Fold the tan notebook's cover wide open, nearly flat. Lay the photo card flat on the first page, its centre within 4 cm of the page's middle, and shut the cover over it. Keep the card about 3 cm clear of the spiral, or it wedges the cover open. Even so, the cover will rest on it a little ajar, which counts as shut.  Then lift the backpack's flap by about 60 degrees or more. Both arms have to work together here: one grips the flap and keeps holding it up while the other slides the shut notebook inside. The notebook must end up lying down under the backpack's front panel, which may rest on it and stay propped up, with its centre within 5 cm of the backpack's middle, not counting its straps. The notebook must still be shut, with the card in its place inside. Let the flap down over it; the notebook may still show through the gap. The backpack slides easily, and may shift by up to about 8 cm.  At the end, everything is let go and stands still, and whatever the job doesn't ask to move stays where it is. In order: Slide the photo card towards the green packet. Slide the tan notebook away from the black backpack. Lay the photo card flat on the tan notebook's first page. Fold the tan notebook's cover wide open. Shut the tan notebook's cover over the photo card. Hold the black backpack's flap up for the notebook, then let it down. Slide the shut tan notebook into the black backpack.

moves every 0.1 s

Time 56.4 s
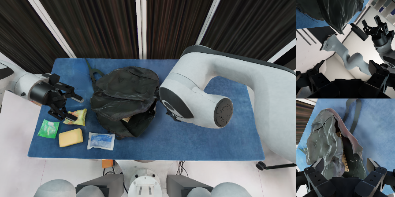C568 R517662309466587537559550436085e584552229 L441643295588526461545430555085e406555229

done
